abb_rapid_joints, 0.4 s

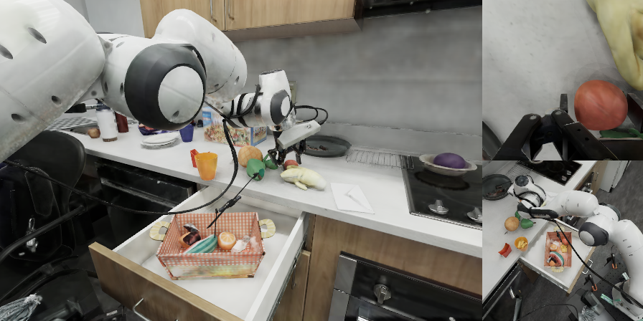R joints 2 57 12 -60 -21 134 -47, 851 117 223, 33 -4 -94, -86 39 -32, 62. Camera 169 -334 556, 64 67 -36, 72 -69 -1
MoveAbsJ [2.0,57.1,11.8,-59.6,-20.8,134.2,-47.5], vmax, fine, tool0;
g_MoveTo 62.4;

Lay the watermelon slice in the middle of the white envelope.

MoveAbsJ [1.6,53.9,12.4,-61.3,-20.2,132.3,-47.2], vmax, fine, tool0;
g_MoveTo 61.6;
